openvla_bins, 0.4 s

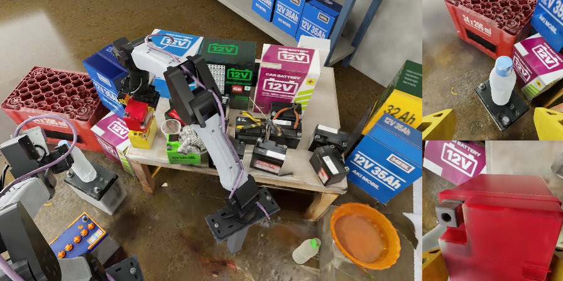R -247 -121 921, -24 49 84, 96 25 12, 71. L -464 45 778, -36 -24 90, 89 -37 26, 64. Camera 850, 0 -57 -82

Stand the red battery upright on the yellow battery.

129 129 130 128 128 128 86 128 128 128 128 128 128 175
